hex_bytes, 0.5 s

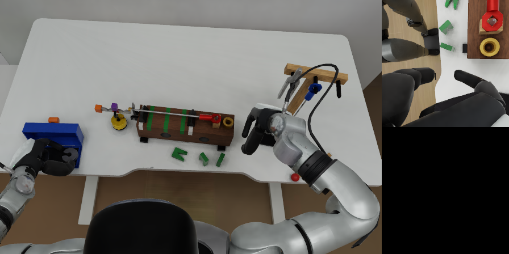R 186 734 338, -31 93 -20, 9 24 97, 28, tips -10 89 192, -11 134 194, -17 98 120, -37 101 116, -58 102 120. L -323 846 327, 44 82 36, -64 1 77, 49, tips -5 71 201, -4 136 206, 5 92 125, 26 97 121, 46 100 126. Camera 868, 5 89 45, 100 -5 0

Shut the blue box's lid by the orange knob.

800800800800800800A888008008008008008008008008008008008008008008007C57B85707F58C68D43B380077F81980587D81E800800800800800800800800800
